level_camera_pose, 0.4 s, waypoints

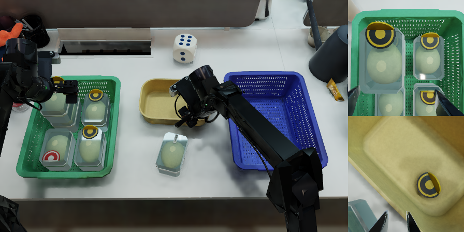R 42 776 464, -33 89 30, 75 5 66, 24. L -325 655 455, 0 89 45, 100 1 -1, 88. Camera 872, 0 86 51, 100 0 0
R510694366467589530575505566024 L419664364500589545600501499088

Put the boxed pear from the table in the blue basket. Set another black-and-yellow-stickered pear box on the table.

R502689346496591541600500509088 L411665367500591542600500500088
